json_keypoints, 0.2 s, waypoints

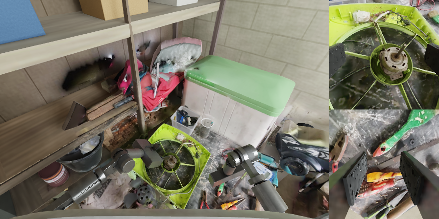R 428 -323 136, 10 -13 -99, 33 -93 16, 37. L 576 9 213, 46 -62 -64, -80 -60 0, 94. Base. Camera 58 2 1023, 74 0 -67, 0 -100 1
{"right": {"points": [416.4, -307.6, 254.2, 419.2, -296.4, 131.4, 437.8, -349.8, 140.3]}, "left": {"points": [520.2, 82.7, 289.4, 530.2, -25.6, 213.0, 621.3, 42.9, 212.8]}, "base": [0.0, 0.0, 0.000]}

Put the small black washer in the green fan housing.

{"right": {"points": [422.2, -316.2, 260.2, 425.1, -305.6, 137.4, 443.4, -357.9, 146.2]}, "left": {"points": [520.1, 82.4, 289.6, 530.2, -25.6, 212.8, 621.3, 43.0, 212.9]}}
